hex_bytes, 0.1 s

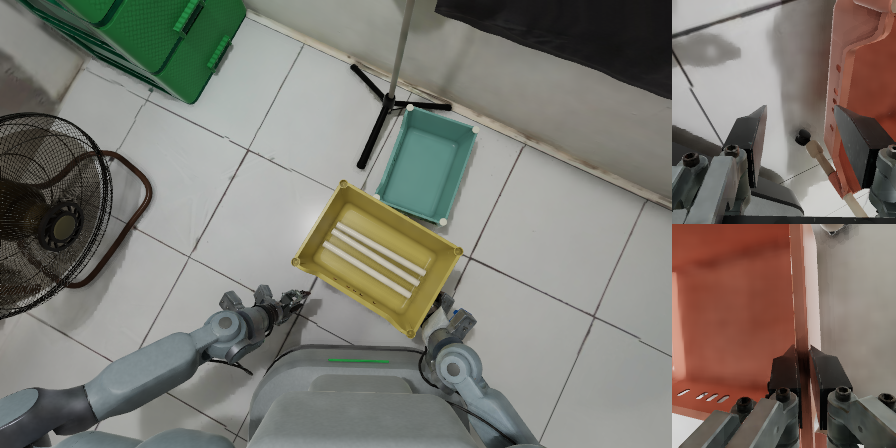R 159 1085 -83, -21 87 45, 77 43 -48, 8. L -144 1046 -100, 45 88 17, 53 -41 74, 45. Camera 1231, -5 99 11, 100 5 0

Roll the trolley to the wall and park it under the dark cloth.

800800800800800800FFF81B7E47E68008008008EF
